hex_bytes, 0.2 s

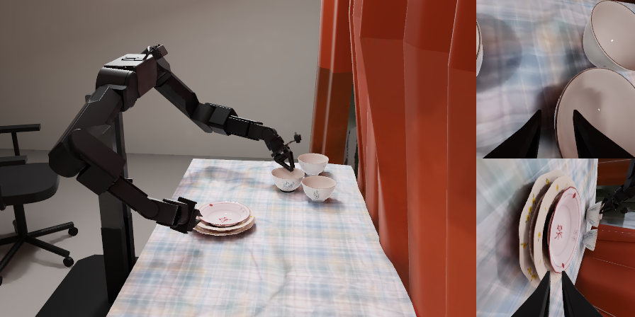R -127 732 1451, 49 47 73, 28 -88 38, 12. L 219 743 1919, 54 73 -42, -30 -31 -90, 34. Camera 813, 0 34 94, 100 0 0

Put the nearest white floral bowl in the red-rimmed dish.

80286D6C380B8047F9E0B8058027FD800800800A99
